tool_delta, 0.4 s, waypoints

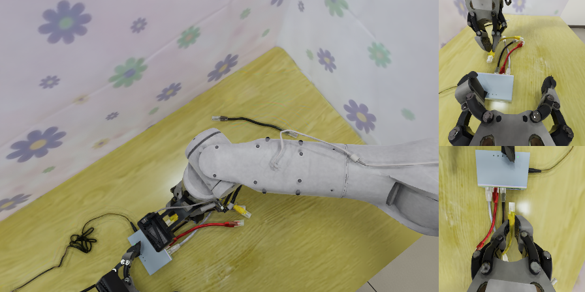R -95 715 36, -38 87 -31, -64 0 77, 10. L -129 708 -75, 73 23 64, 66 -1 -75, 120. Camera 758, -1 96 26, 100 1 0

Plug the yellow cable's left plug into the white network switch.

R505498515500500500490 L482508498499495499501
